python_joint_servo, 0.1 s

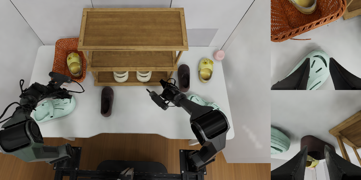R joints 28 105 -53 -43 38 -73, 349 -220 84, 39 -31 -87, 70 71 6, 29. L joints 20 88 -44 -26 35 59, 308 368 125, 33 -10 -94, -29 -96 0, 36. Camera -25 -31 1021, 37 2 -93, 4 -100 -1
right.servo_j([0.483, 1.826, -0.920, -0.754, 0.667, -1.267])
right.gripper.move(0.029)
left.servo_j([0.352, 1.544, -0.776, -0.446, 0.604, 1.023])
left.gripper.move(0.036)

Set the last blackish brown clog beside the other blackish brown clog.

right.servo_j([0.370, 1.794, -0.884, -0.824, 0.586, -1.522])
right.gripper.move(0.030)
